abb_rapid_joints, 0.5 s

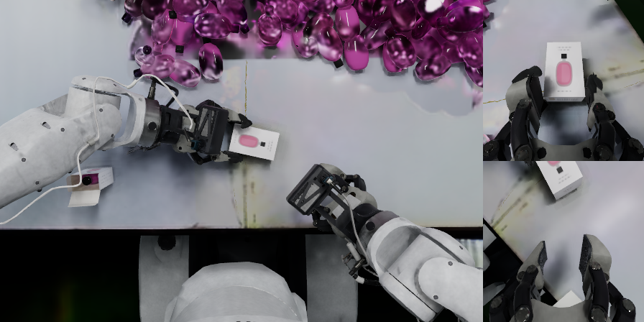R joints -91 -20 39 -138 -53 17 36, 197 -116 64, 35 49 -80, 76 -65 -6, 44. L joints 39 -52 1 -79 72 -37 26, 270 8 34, -19 -90 -40, -98 21 0, 51. Camera 328 -5 863, -12 1 -99, -1 -100 -1
T_ROB_R: MoveAbsJ [-90.9,-19.8,38.7,-138.2,-53.5,16.7,36.0], vmax, fine, tool0;
T_ROB_R: g_MoveTo 44.1;
T_ROB_L: MoveAbsJ [39.4,-51.9,1.0,-79.1,71.8,-37.2,26.1], vmax, fine, tool0;
T_ROB_L: g_MoveTo 50.7;

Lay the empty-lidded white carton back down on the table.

T_ROB_R: MoveAbsJ [-105.0,-18.5,40.8,-142.1,-53.2,39.2,34.1], vmax, fine, tool0;
T_ROB_R: g_MoveTo 44.7;
T_ROB_L: MoveAbsJ [39.6,-52.7,1.3,-77.7,72.2,-37.2,26.3], vmax, fine, tool0;
T_ROB_L: g_MoveTo 74.9;
